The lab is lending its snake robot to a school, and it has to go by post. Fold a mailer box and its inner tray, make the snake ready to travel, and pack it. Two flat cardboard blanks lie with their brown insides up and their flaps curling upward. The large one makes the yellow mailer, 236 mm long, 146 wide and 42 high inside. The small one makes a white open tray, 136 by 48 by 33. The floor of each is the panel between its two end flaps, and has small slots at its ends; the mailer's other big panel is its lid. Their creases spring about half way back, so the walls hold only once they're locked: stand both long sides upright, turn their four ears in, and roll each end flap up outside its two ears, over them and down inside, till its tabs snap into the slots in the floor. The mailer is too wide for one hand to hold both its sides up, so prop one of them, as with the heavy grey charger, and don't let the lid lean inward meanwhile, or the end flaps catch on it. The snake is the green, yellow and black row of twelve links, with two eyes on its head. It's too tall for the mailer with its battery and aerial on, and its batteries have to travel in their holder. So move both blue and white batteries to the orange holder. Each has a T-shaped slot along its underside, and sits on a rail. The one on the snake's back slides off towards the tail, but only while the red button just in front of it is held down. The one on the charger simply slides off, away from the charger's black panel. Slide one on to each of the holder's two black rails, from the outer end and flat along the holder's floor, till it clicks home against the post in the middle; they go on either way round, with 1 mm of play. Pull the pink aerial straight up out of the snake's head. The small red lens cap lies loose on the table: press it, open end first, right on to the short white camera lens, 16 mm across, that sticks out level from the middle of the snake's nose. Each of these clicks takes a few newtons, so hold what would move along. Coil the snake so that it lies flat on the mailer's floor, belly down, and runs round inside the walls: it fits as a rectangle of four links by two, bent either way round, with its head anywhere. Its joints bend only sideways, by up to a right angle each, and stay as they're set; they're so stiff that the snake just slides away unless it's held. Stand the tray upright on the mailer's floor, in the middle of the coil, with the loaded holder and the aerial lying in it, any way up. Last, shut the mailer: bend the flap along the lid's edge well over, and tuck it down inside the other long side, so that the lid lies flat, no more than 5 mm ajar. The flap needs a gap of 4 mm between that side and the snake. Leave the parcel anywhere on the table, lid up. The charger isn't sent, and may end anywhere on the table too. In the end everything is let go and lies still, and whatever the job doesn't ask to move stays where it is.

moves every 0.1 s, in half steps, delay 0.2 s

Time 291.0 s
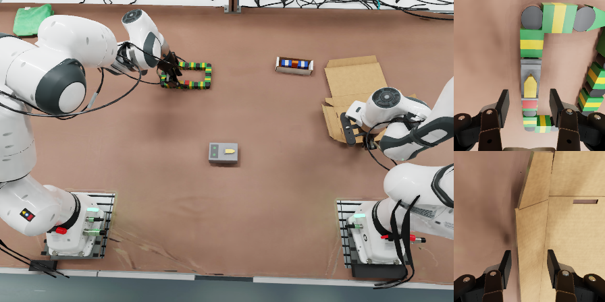C570 R633773360522598502488500599046e636607311 L450764426525597500503499600050e401628339

hold
R502496502
R502494500
R502494500
R504494500
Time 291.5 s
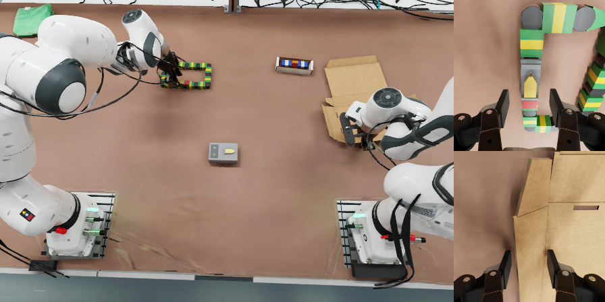C570 R632774360520598502488501599046e638608313 L450764426525597500503499600050e401628339

R504494500
R504494500
R504494500
R504494500
R500490502500500498460
R498486504500502498460
R496484508500502498460
R496482510498500498473
R494488502496498500483
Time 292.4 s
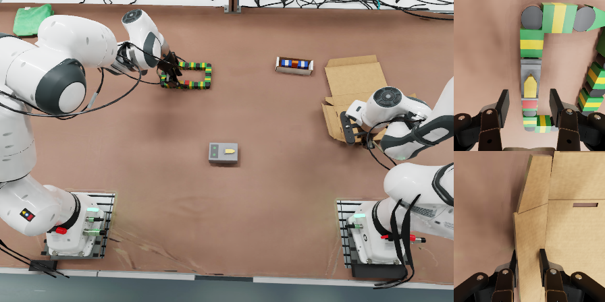C570 R632772363521598504490498599017e637607312 L450764426525597500503499600050e401628339

R494494494492498500500
R496494494492498500500
R498492496494498500500
R500494494
R502496492
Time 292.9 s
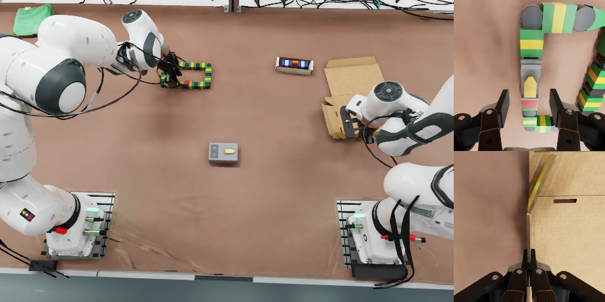C570 R631769365520598504490498599004e634606309 L450764426525597500503499600050e401628339

R504498488
R502500488
R502500488
R502500488
R502500488
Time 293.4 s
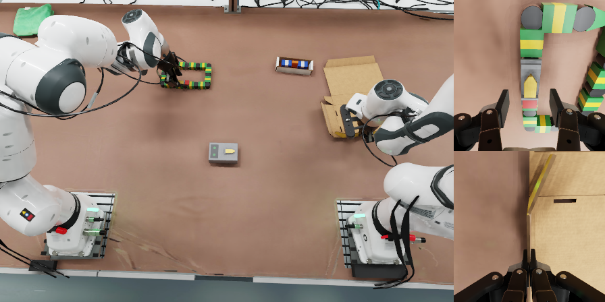C570 R631769366520598504489498599004e633606308 L450764426525597500503499600050e401628339

R502500490
R502500492
R502502496
hold
hold
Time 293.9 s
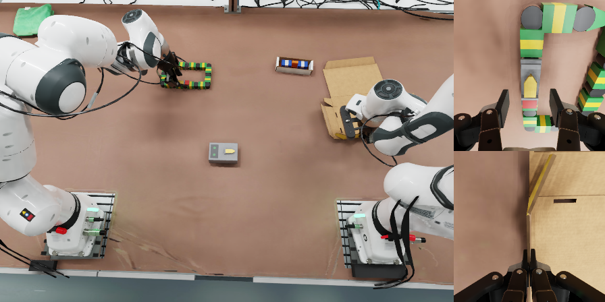C570 R631769364521598502488500599004e632606308 L450764426525597500503499600050e401628339

hold
R496500506500508500496 L500498500500500500512
R492496512500514498496 L500498500500500500512
R482496528500530498496 L500498500500500500512
R472494544502542498496
